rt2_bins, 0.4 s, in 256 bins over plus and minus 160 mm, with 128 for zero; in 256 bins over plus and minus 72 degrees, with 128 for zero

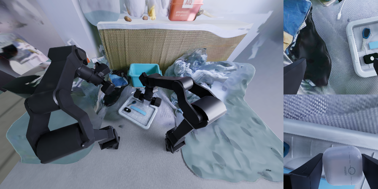R 258 -20 49, 6 10 -99, -34 -93 -12, 41. L 268 212 213, 40 -26 -88, -62 -78 -5, 80. Camera -67 0 554, 63 2 -78, 4 -100 0

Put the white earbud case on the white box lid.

0 125 129 129 127 128 125 173 128 128 128 128 128 128 18
